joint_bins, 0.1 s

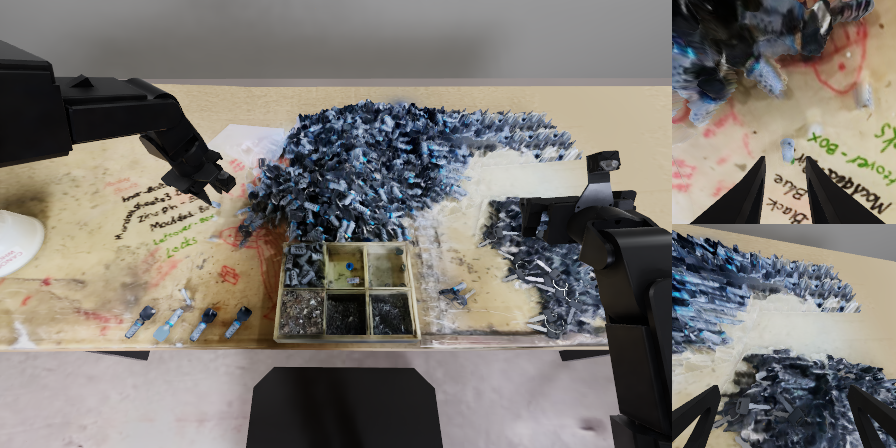R joints 8 19 -11 -110 -12 5 49, 511 -352 140, 82 -12 -56, -2 -98 18, 99. L joints 73 -35 -108 60 -4 -58 11, 588 292 44, -5 -10 -99, -87 50 -1, 30. Torso joints 18. Base. Camera 217 23 567, 50 1 -87, 1 -100 0

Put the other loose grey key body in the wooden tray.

128 128 128 128 128 128 128 253 128 128 128 127 126 130 130 81 128 128 128 128
